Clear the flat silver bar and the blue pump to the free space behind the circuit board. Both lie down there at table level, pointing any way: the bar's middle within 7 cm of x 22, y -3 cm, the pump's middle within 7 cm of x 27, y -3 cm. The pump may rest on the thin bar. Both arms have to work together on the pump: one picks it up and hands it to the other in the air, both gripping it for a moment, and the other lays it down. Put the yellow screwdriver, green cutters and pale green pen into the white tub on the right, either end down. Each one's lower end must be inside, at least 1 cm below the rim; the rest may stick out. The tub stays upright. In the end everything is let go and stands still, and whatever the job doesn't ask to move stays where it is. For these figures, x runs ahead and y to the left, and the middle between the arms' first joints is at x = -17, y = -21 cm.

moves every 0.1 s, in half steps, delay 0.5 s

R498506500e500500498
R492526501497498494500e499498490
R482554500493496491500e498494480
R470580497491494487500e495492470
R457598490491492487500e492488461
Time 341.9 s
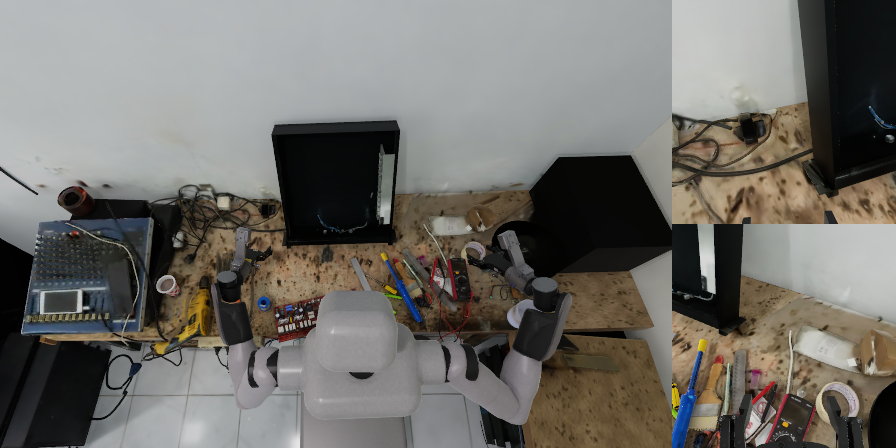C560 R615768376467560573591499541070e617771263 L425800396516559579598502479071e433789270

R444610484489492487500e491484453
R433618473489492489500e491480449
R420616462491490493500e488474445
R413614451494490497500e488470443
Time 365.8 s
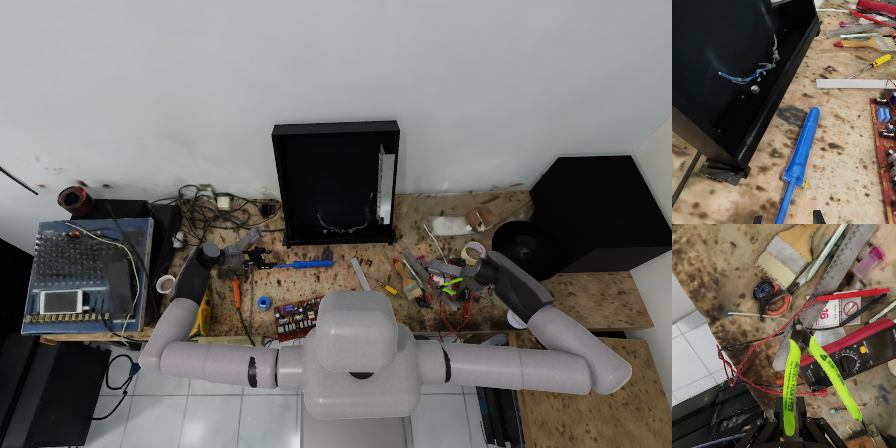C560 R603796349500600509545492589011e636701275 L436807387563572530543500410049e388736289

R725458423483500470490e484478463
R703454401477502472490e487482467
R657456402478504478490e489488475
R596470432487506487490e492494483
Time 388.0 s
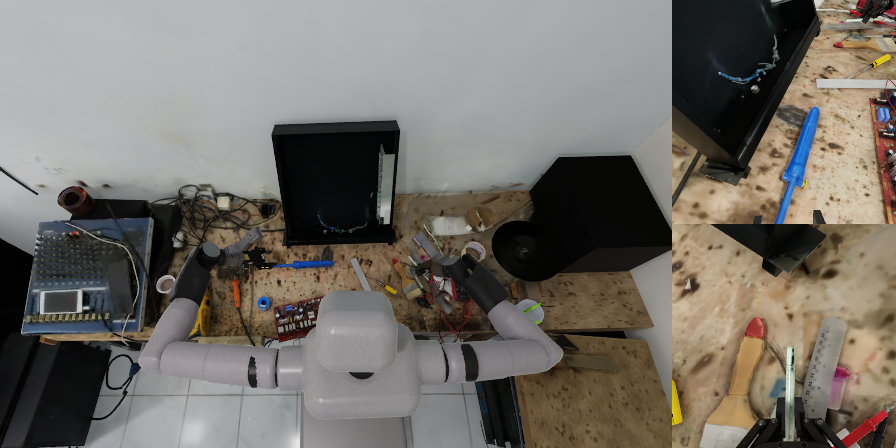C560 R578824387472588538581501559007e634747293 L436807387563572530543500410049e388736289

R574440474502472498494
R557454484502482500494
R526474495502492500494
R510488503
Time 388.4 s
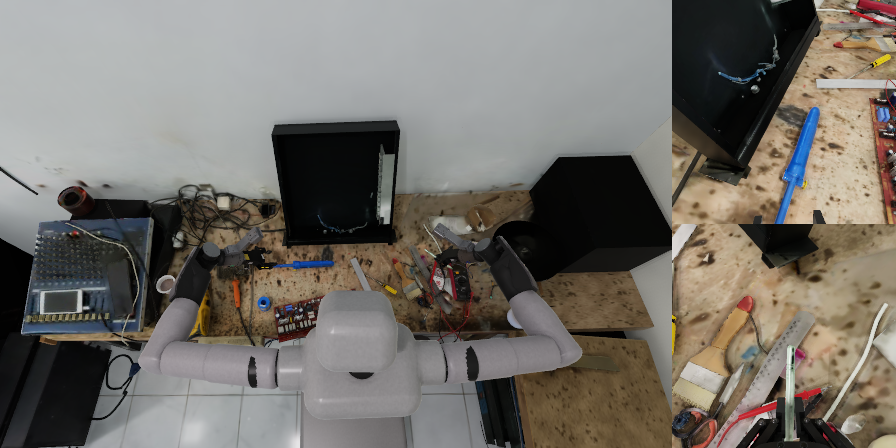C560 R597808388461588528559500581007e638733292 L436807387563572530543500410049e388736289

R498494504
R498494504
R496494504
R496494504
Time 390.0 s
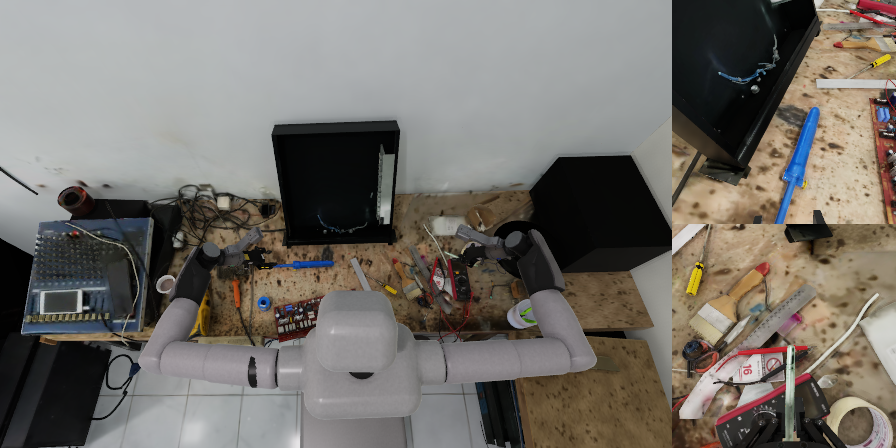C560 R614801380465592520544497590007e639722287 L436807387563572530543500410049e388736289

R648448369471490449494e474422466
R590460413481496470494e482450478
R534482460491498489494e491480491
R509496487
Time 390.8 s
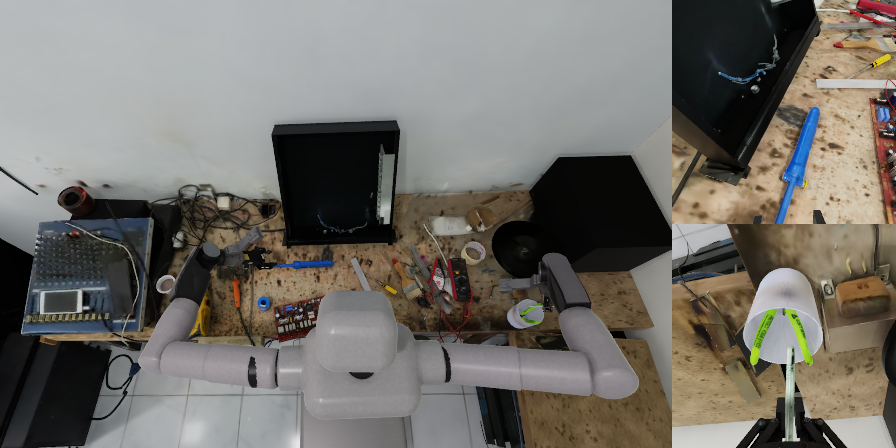C560 R676795336539591490528499596007e634695274 L436807387563572530543500410049e388736289

R502500498
hold
hold
hold
R496530502e507516511
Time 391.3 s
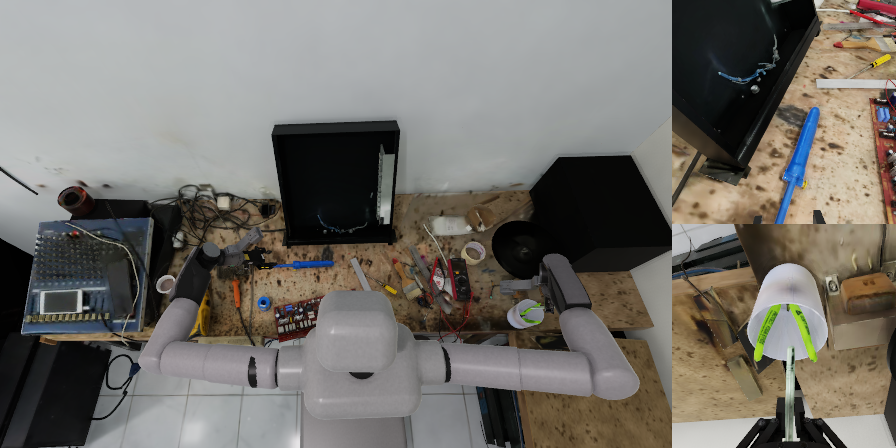C560 R676795336539591490527499596007e634696275 L436807387563572530543500410049e388736289

R483592508498502496494e519550532
R466644503497500494494e527578548
R459630496e520570538
R473566493e508536517
R492516499
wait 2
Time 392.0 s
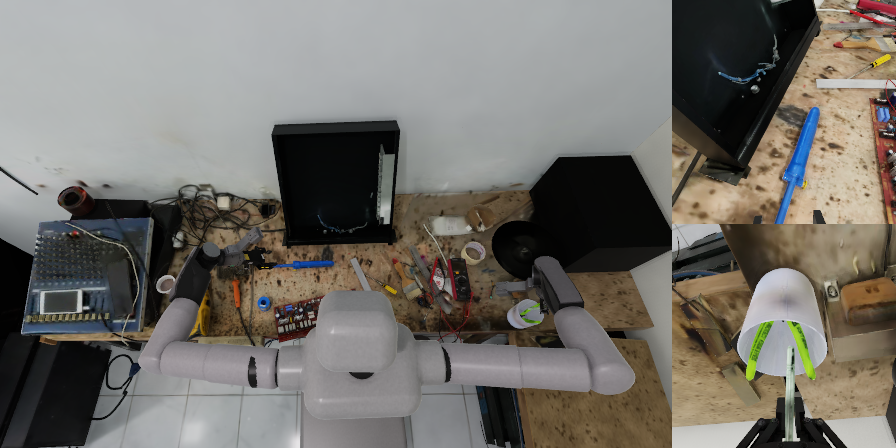C560 R675810337543590490528497596007e636701278 L436807387563572530543500410049e388736289

hold
R500500500500500500514
R500500500500500500510
R500500500500500500507
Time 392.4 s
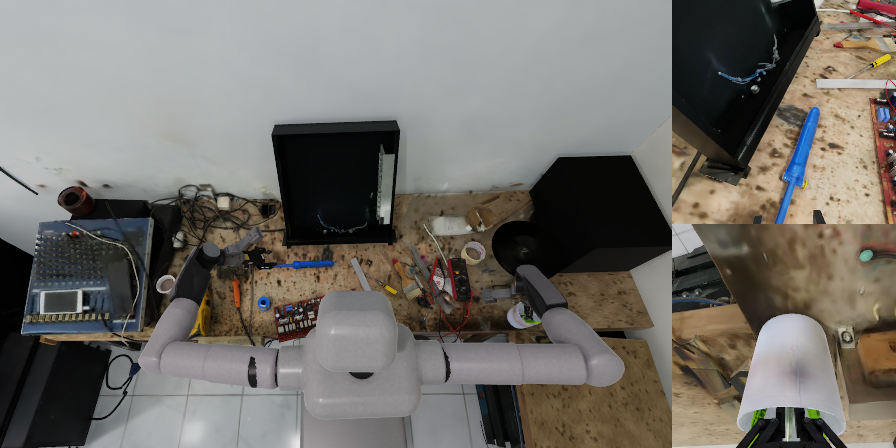C560 R671818336542590489527499596007e638707281 L436807387563572530543500410049e388736289

hold
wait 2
R498484502
R496466502
R491436507
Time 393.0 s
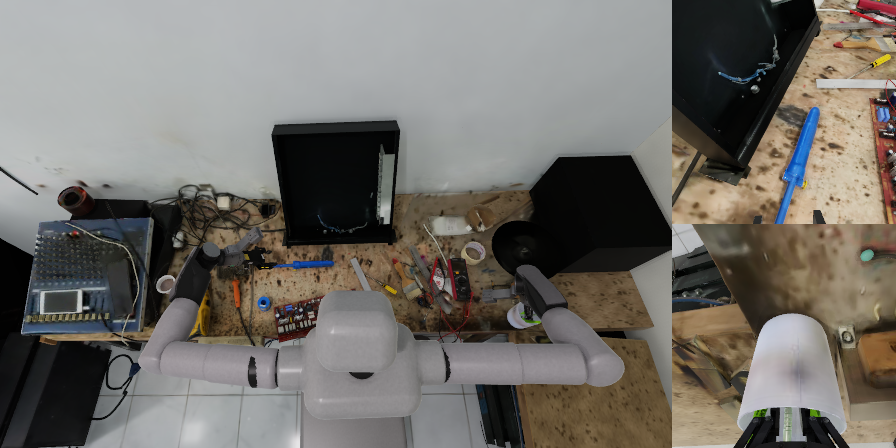C560 R671818336542590489527499596017e638707281 L436807387563572530543500410049e388736289

R487416511502502502500
R479416534509508507500
R473426551513512511500
R462438562516514517500
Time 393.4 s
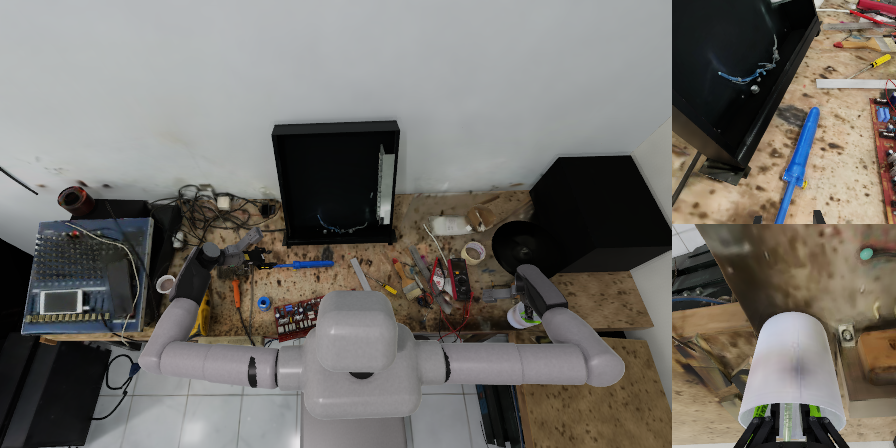C560 R671816336542590489528499596017e638706281 L436807387563572530543500410049e388736289

R454444565518518518500
R459458552516514515500
R468470537511508511500e499490506
R484486518505504506500e497486506
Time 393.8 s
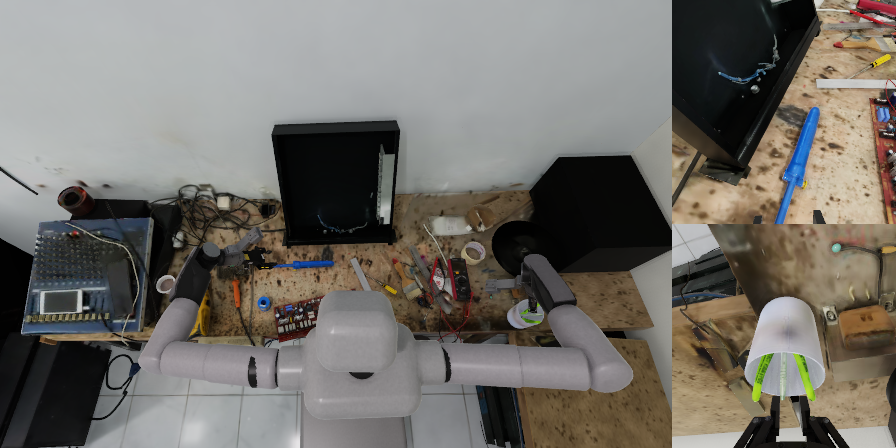C560 R666800341537592490533497594017e636701278 L436807387563572530543500410049e388736289

R502496502
hold
hold
hold
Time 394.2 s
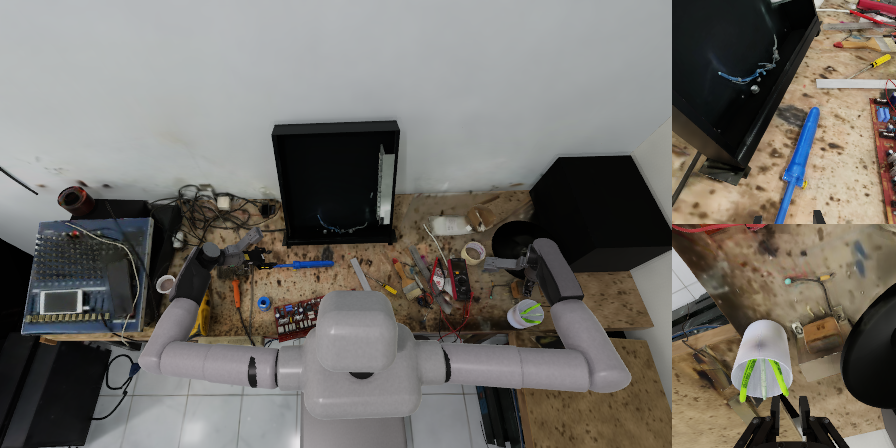C560 R659791351527596496542492590017e637703277 L436807387563572530543500410049e388736289

R497504506502500502500e500504500
R481516528509500505500e505518508
R457532557515498511500e510538519
R434546583520498516500e513560529
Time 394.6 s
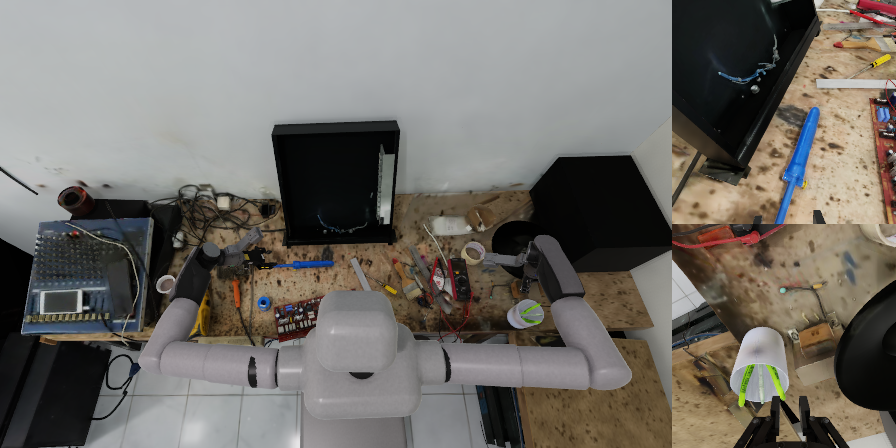C560 R658790352526597496543492590017e637702279 L436807387563572530543500410049e388736289

R416558601524500520500e514580537
R397566611529502525500e510598539
R383566614531506531500e502610540
R373558619533510533500e492618541
R371552612532516535500e480628538
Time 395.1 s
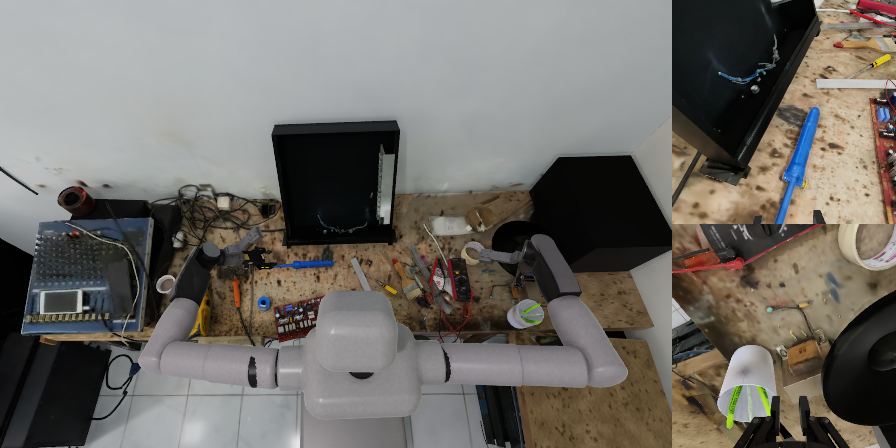C560 R651795363521598506543485589017e638709282 L436807387563572530543500410049e388736289

R373556593526522540500e467632533
R379554580522526540500e455630529
R390550569518530538500e442624524
R399550554512530537500e433614517
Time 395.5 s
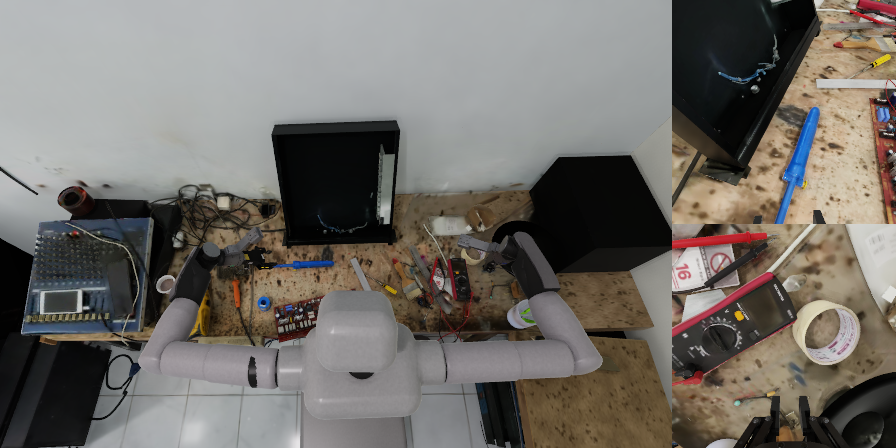C560 R630807387503596528551474582017e638729289 L436807387563572530543500410049e388736289

R409548539506530536500e429602511
R422546526503530532500e430588505
R437544514501528528500e434572499
R446542505496522524500e441556498
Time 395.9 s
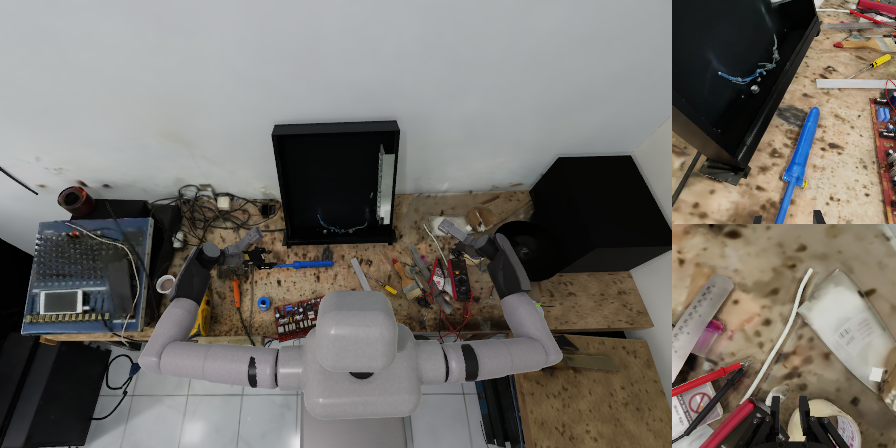C560 R608817405487588546572476565017e630753295 L436807387563572530543500410049e388736289

R460532502496516517500e456540498
R476518500497510510500e472524499
R488506499501504506500e488510497
hold
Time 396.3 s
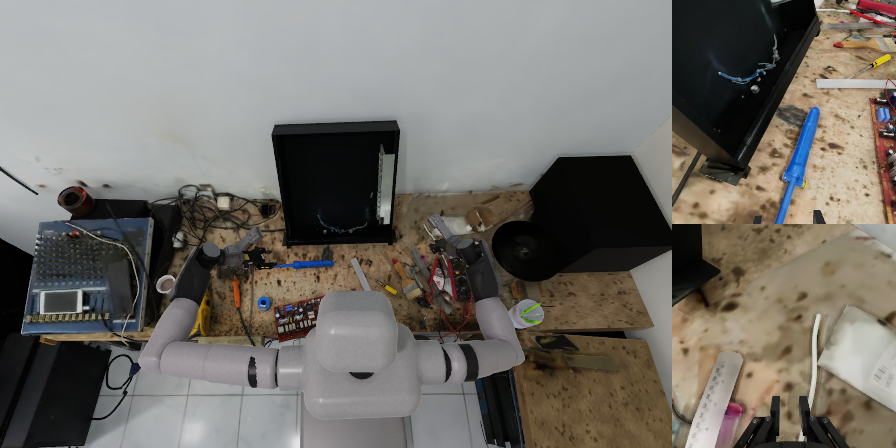C560 R595825411480583552586490549017e619770297 L436807387563572530543500410049e388736289

hold
R496498500
R496498500
hold
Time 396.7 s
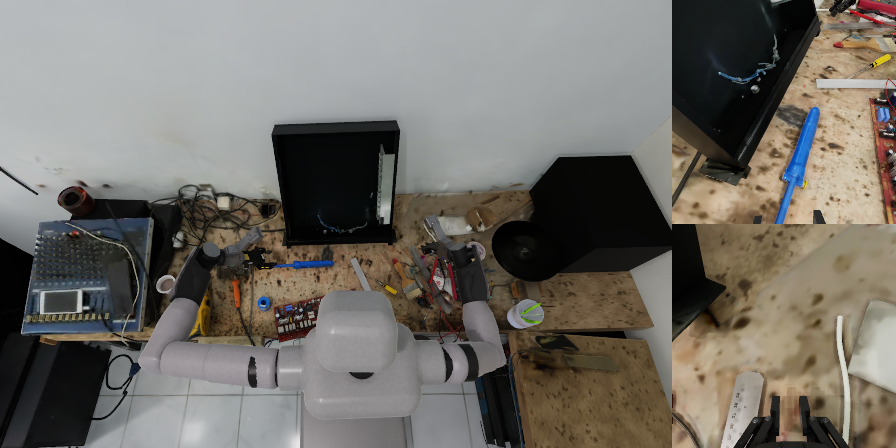C560 R588830411477582553592500540017e611778297 L436807387563572530543500410049e388736289

hold
hold
hold
R500512500
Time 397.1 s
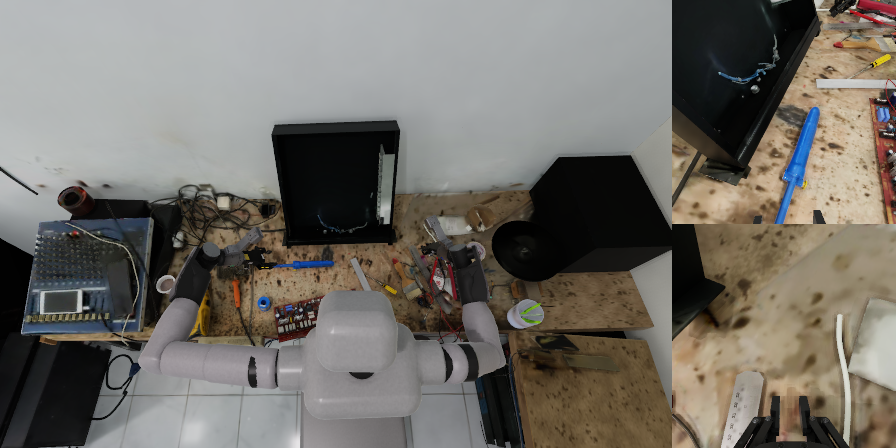C560 R588830411477582553592500540017e610778296 L436807387563572530543500410049e388736289

R498522500
R498528496
R495526494
R491518495
R487510493
R485504491
R485502489
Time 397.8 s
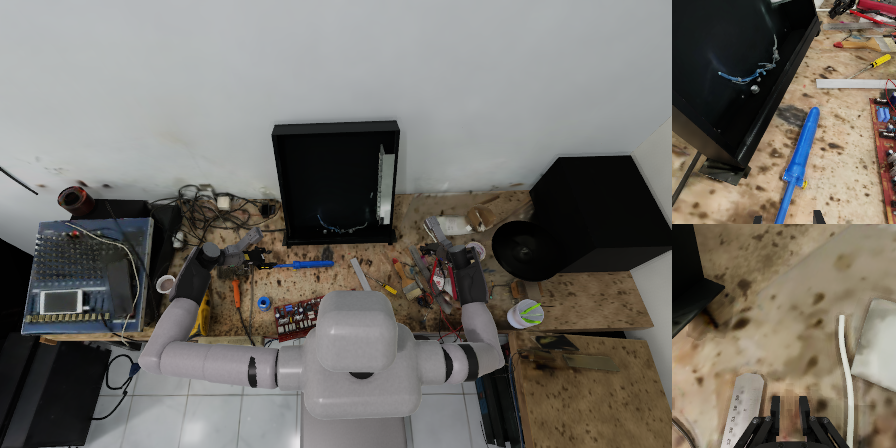C560 R587833411477581553592500540017e610779296 L436807387563572530543500410049e388736289

R485502491
R485502491
R485502491
R485502491
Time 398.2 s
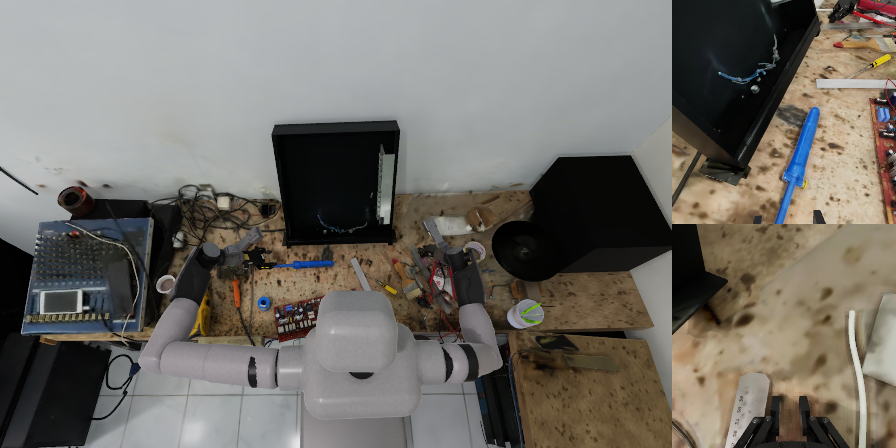C560 R585835410477581553592500540017e608780295 L436807387563572530543500410049e388736289

R487502493
R489500495e504496500
R496484496e512492503
R504468498
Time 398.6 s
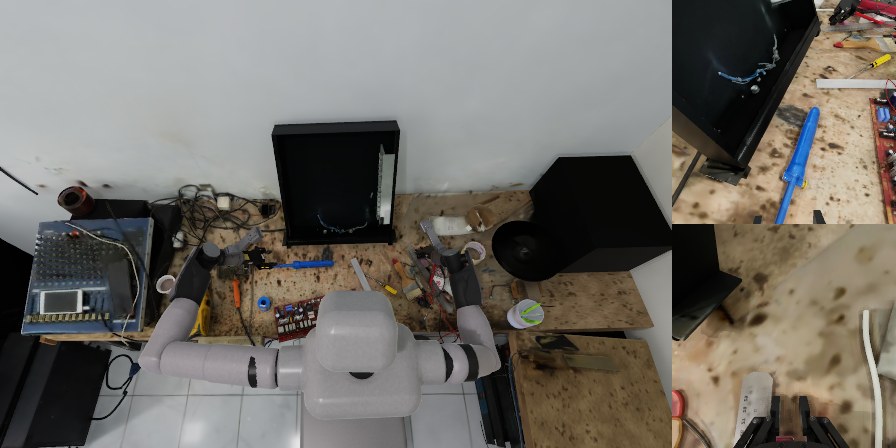C560 R582835409477581553592500540017e607781294 L436807387563572530543500410049e388736289

R498458500
R490458501
R463450496504500500509
R445442491506500501509
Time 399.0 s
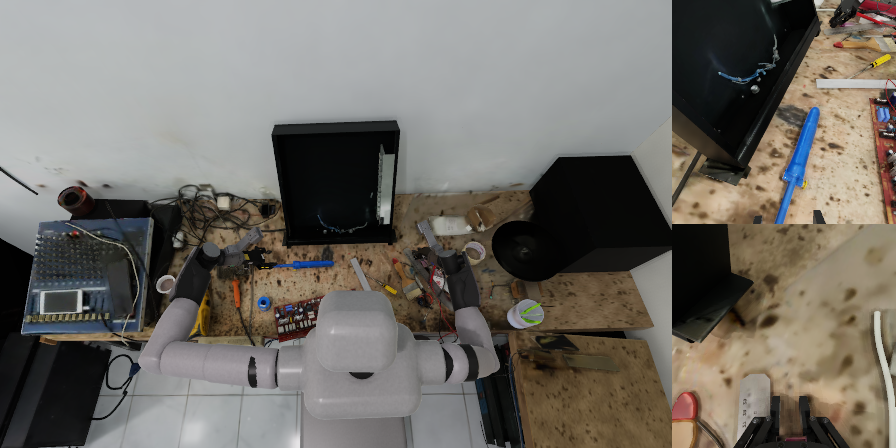C560 R580835408476581553592501540017e607781293 L436807387563572530543500410049e388736289

R424440482509500505511
R421444476509500505507
R422448466509500505509
R428448459508500503506e539476492
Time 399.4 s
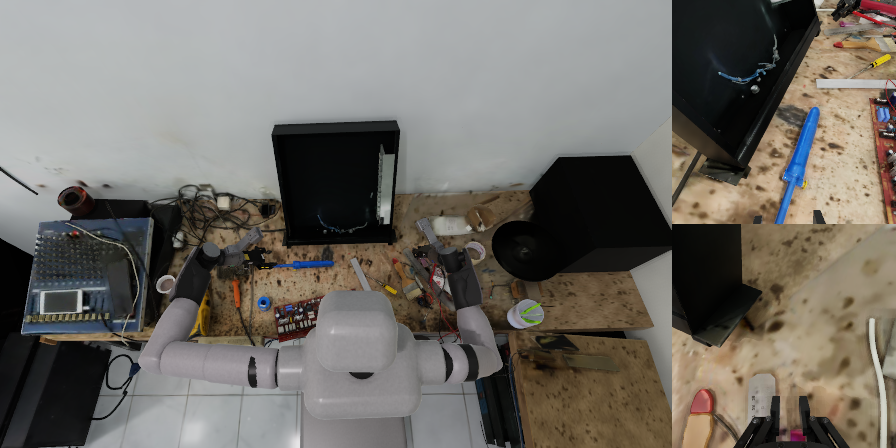C560 R578827407477582553592500540018e608781294 L436807387563572530543500410049e388736289

R452464463e538476496
R467474473504498498500
R483486488
R491498493e506496499
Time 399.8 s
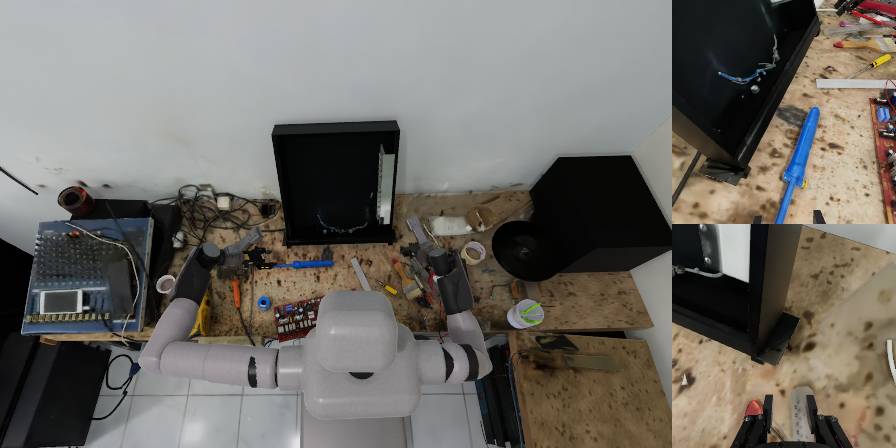C560 R561814403474577559592502538033e604783292 L436807387563572530543500410049e388736289

R500504496
R502502500
hold
hold
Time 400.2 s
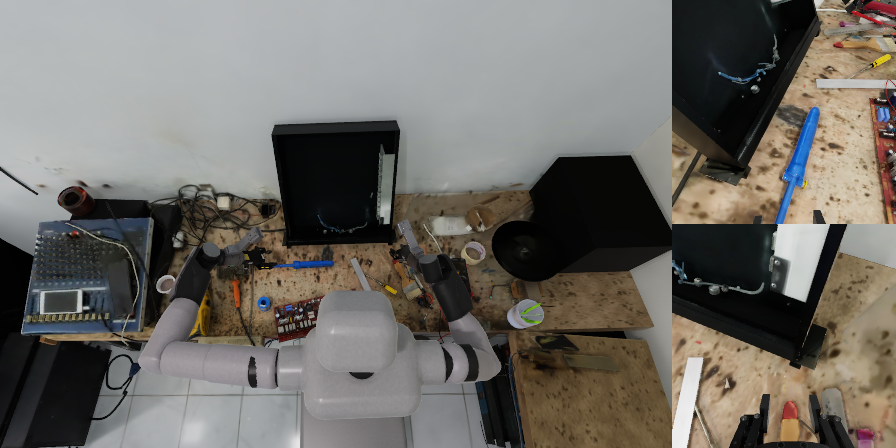C560 R555808398475575561592500538036e607781290 L436807387563572530543500410049e388736289

hold
hold
R485522487e491508491
R447570455498500496500e470522465
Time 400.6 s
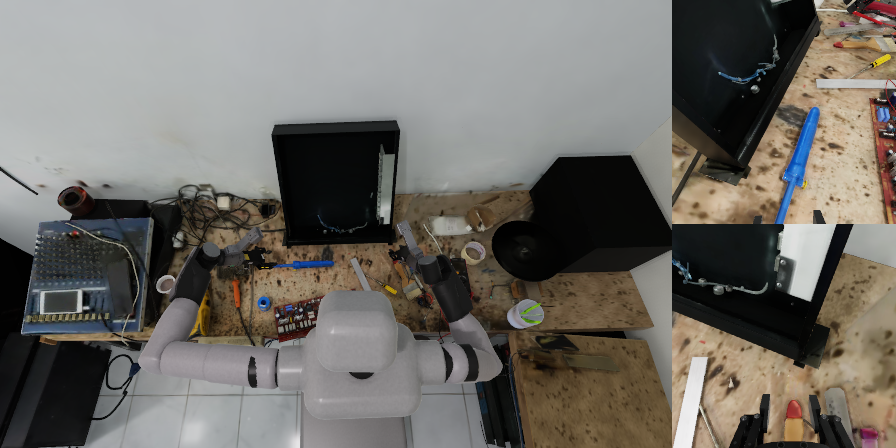C560 R554808397474575561592500539036e607782289 L436807387563572530543500410049e388736289

R394616410e447536431
R359622374494496503500e434536408
R360594367495496507500e436526408
R400550402497498506500e455514432
R453520450e479504468
R487504487
hold
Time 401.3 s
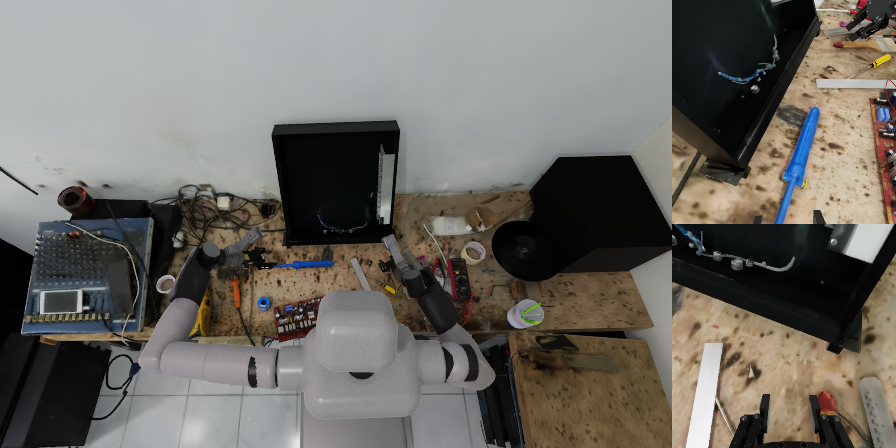C560 R538825384477575562592496538036e601786281 L436807387563572530543500410049e388736289

hold
hold
R498502502
R498506502
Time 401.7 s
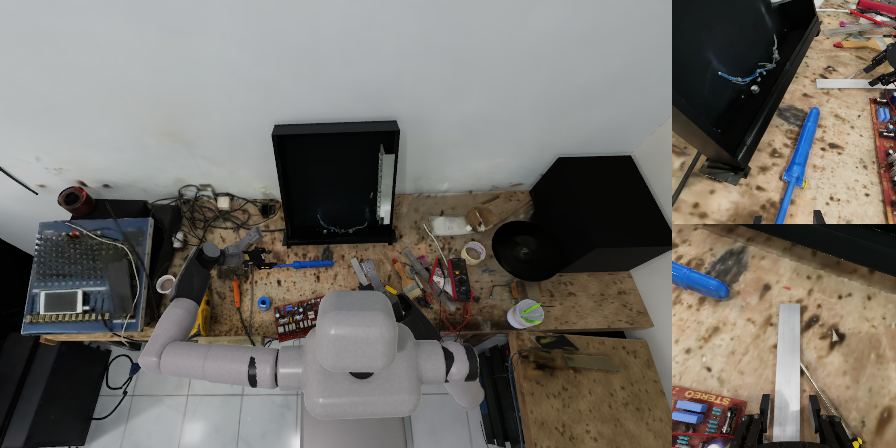C560 R525832372475576560592499539036e594788271 L436807387563572530543500410049e388736289

R498508502
R496508502
R496508502
R498508502e511496511
R498506502e513496511
R502508504
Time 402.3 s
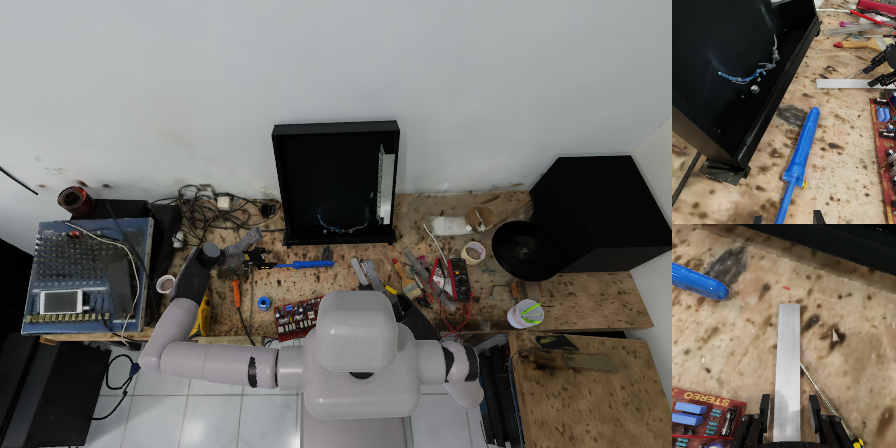C560 R525832372475576560592499539036e594788271 L436807387563572530543500410049e388736289

R500508502
R500510502
R500508502
R500508502
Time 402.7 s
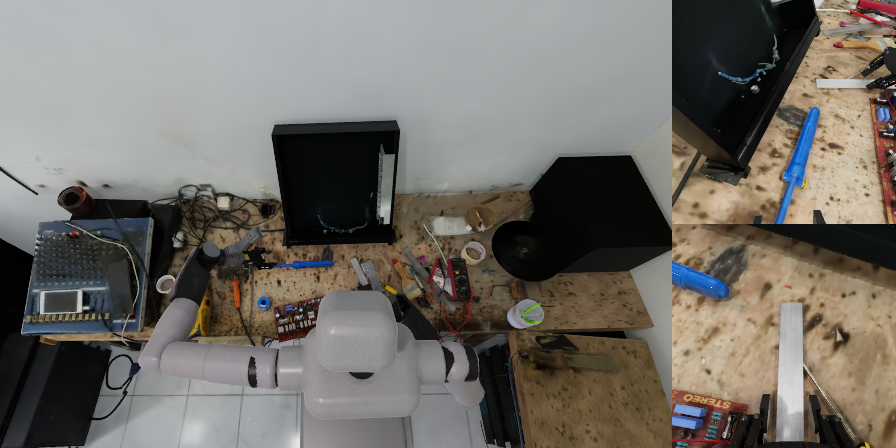C560 R525834372475576560592500539036e594788272 L436807387563572530543500410049e388736289

R500508502
R500510502
R500508502
R500500500
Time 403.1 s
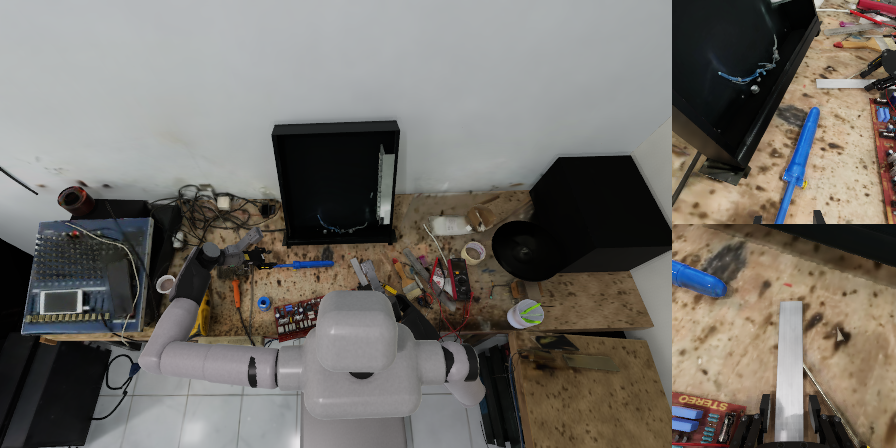C560 R525836373475576560592500539036e595788273 L436807387563572530543500410049e388736289

R500500500
hold
hold
hold
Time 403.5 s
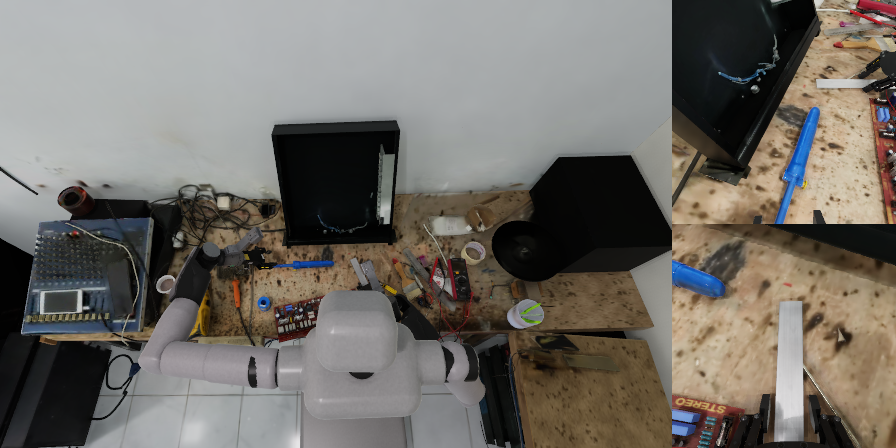C560 R524836373475575561592500539036e595788273 L436807387563572530543500410049e388736289

hold
R500500500500500502464
R500500500502500502464
R502502500502500500475
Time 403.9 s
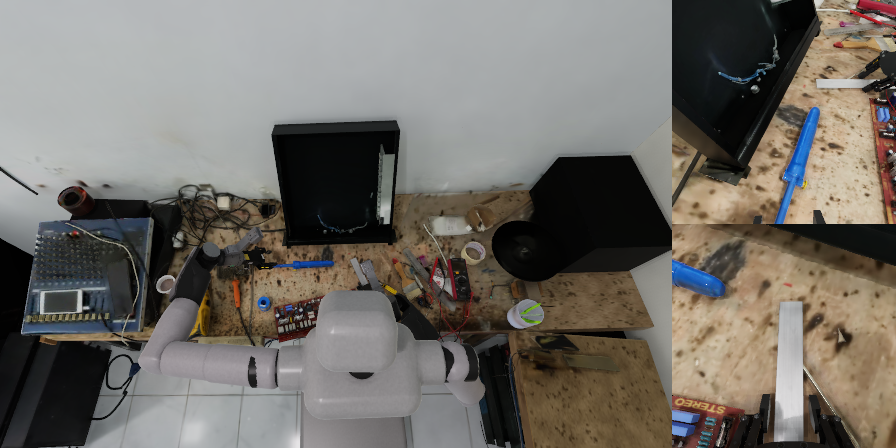C560 R524836373475575561592499539036e595788273 L436807387563572530543500410049e388736289

R502502500500500498475
R500502498500500500475
R500494504500496500490
R499486508500490500490
R499480514500478500490
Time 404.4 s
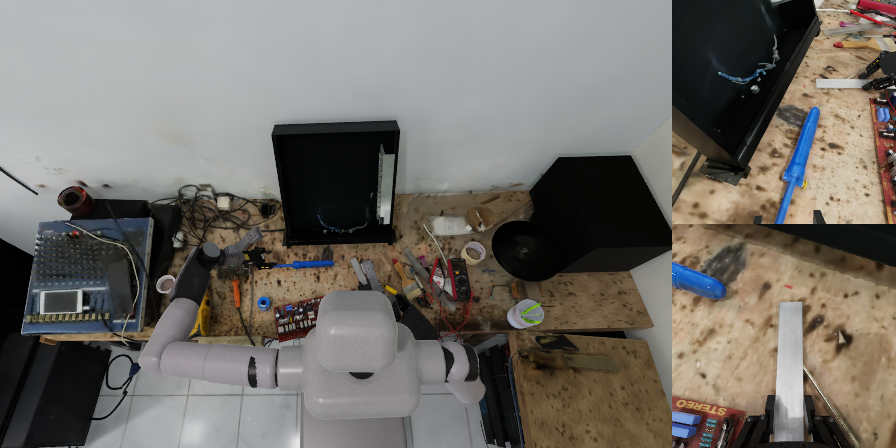C560 R524836374474575561592500539026e595788273 L436807387563572530543500410049e388736289

R502474518502470500490
R506476518504468498490
R503480514504466500490
R502482516504464500490e561452562
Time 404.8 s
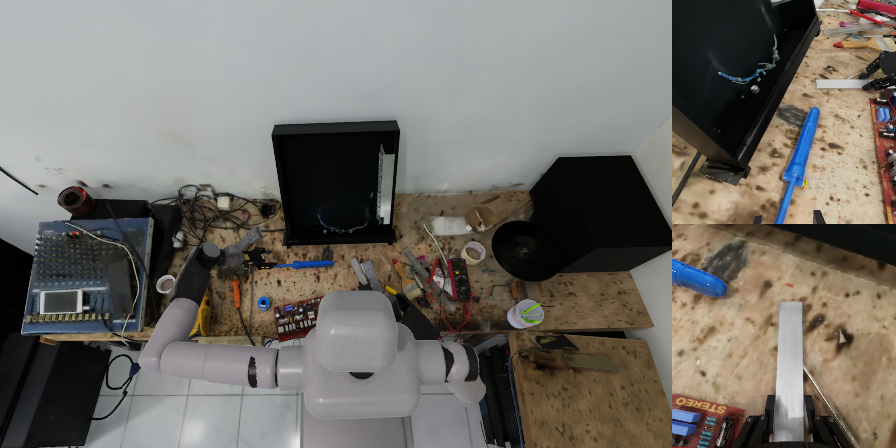C560 R524836373472576559591500542026e598787276 L436807387563572530543500410049e388736289

R504484518504464498490e553450565
R487470533504466498490
R473456547504466498490
R452438561504464500490
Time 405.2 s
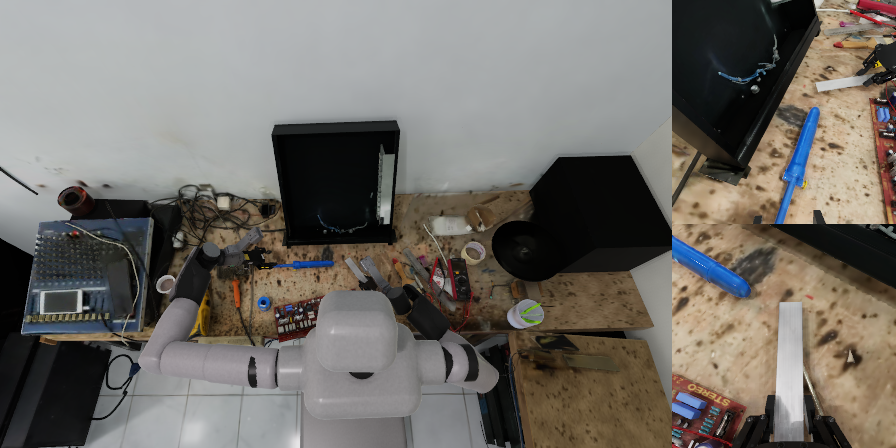C560 R523832375458575551578501562026e607782285 L436807387563572530543500410049e388736289

R445430568504464498490
R434424567506466499490
R430424561506466501490
R422426540504464502490
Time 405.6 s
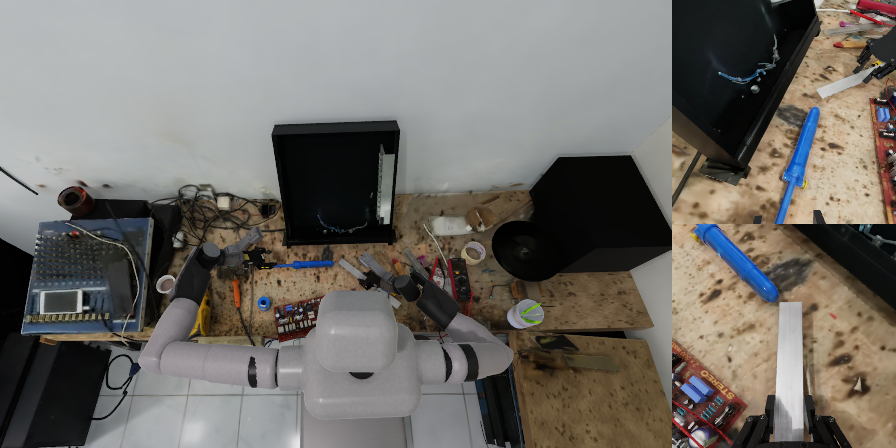C560 R521829378448575540562501579026e614774297 L436807387563572530543500410049e388736289

R418424522504464500490
R412424509504464500490
R410426505504464502490
R428442505504472502490
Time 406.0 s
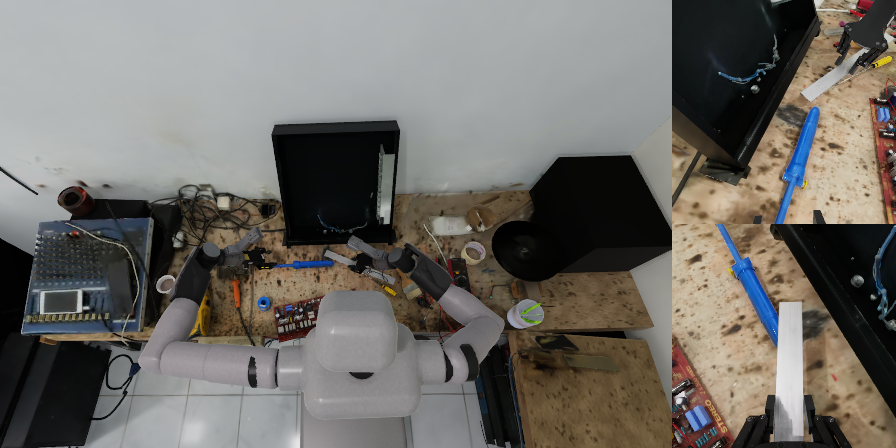C560 R507816389439575523536501593026e608767319 L436807387563572530543500410049e388736289

R448458505504480500490
R474478505504490500490
R488488503
hold
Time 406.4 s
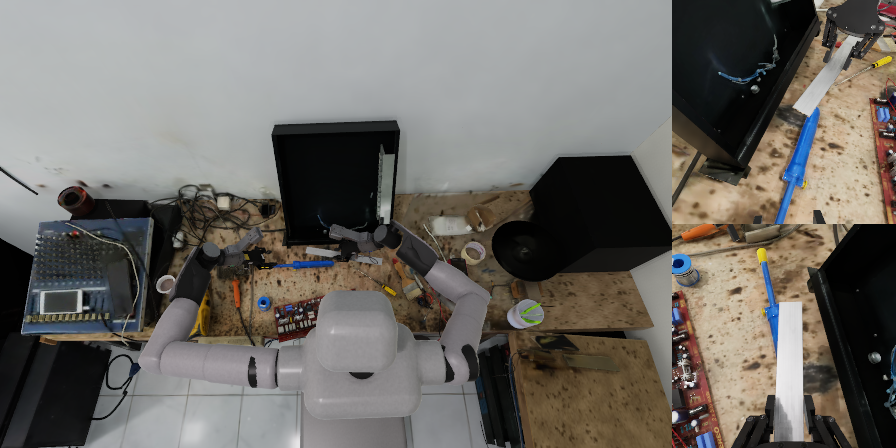C560 R493804390435575509514501599026e599760334 L436807387563572530543500410049e388736289

hold
hold
R467550487500496500490e474514501
R398658444498490498490e421548498
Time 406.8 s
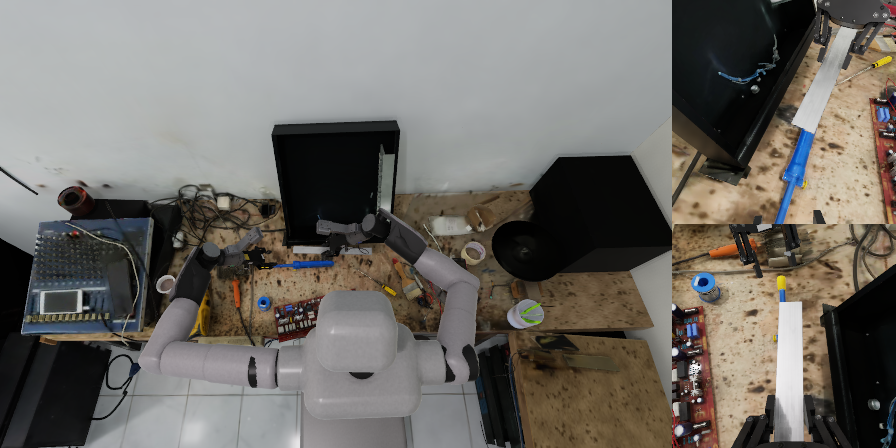C560 R484797391434575502503499600026e591756341 L436807387563572530543500410049e388736289

R350736386494482497490e378574484
R400658402492486497490e416550484
R439592430496492498490e448530485
R470540477e475512492
R485522475
hold
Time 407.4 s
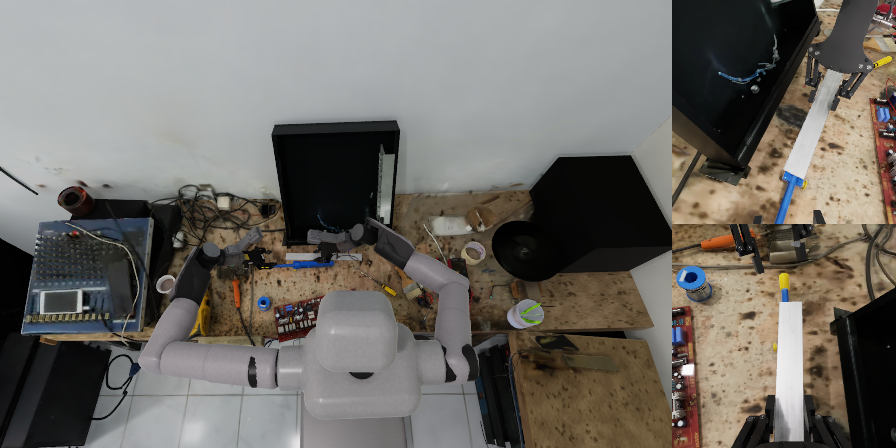C560 R467823383434575499497498600026e582761341 L436807387563572530543500410049e388736289

hold
hold
hold
hold
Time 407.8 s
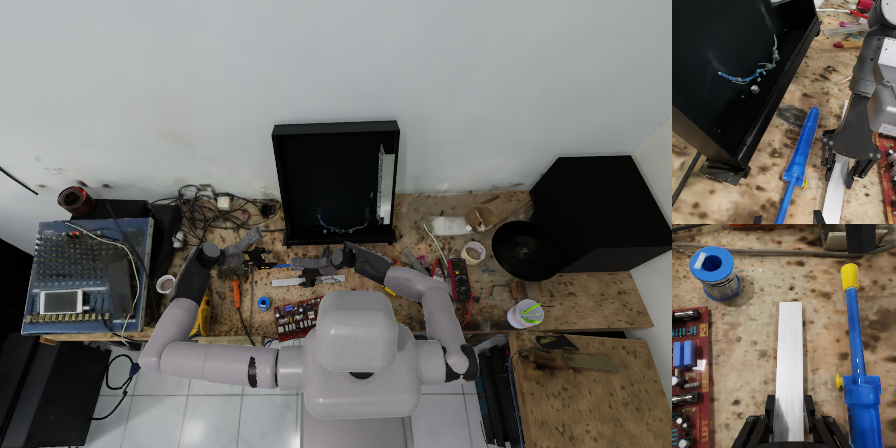C560 R460835374435576496493500600026e572767339 L436807387563572530543500410049e388736289

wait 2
R500502500
R500506500
R500510498
R502512498
R502512498
R502512498
R502512496
R502512498
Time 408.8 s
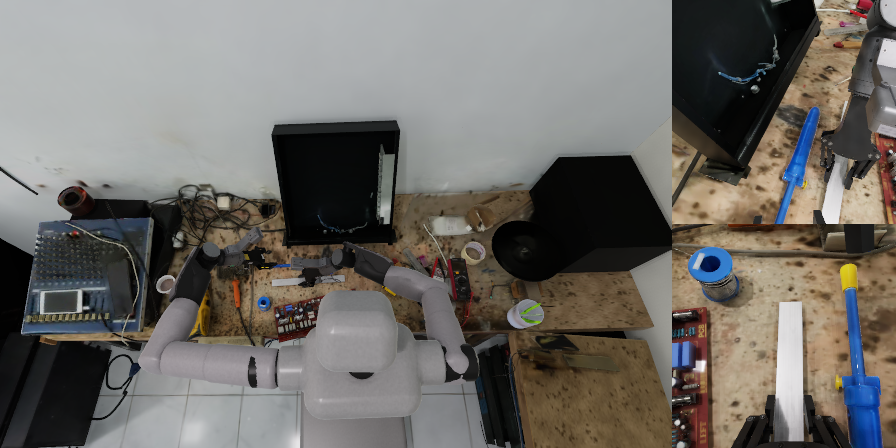C560 R459835374435576496493500600026e572767338 L436807387563572530543500410049e388736289

R502512498
R502514498
R504516498
R500500500500500500490
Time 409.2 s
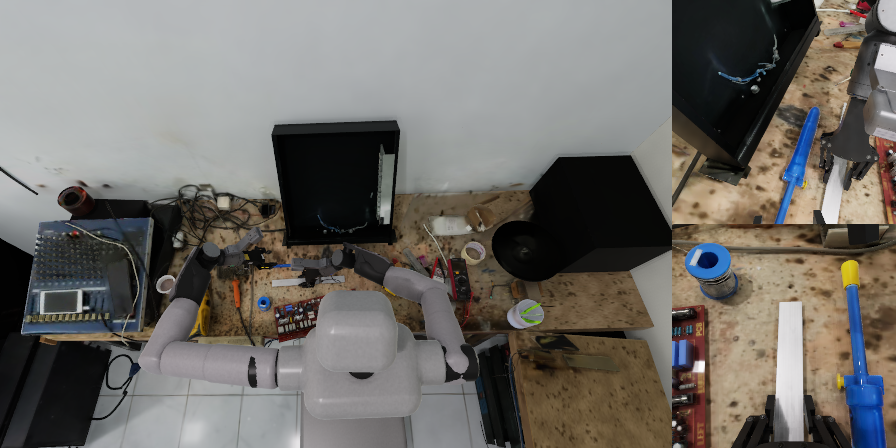C560 R459836374434575496494500600026e571767338 L436807387563572530543500410049e388736289

R500500500
hold
hold
R502502500500500500514
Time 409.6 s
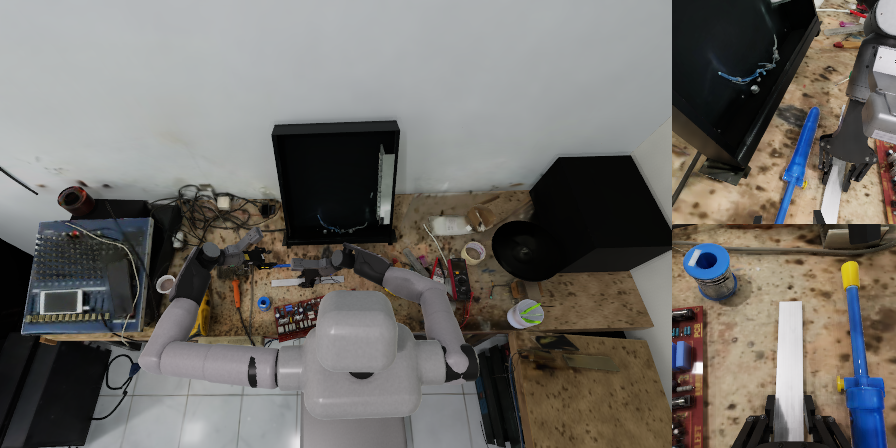C560 R459837374434575496493500600026e571767338 L436807387563572530543500410049e388736289

R502502500500500500511
R502502500500500500509
hold
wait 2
R506484499
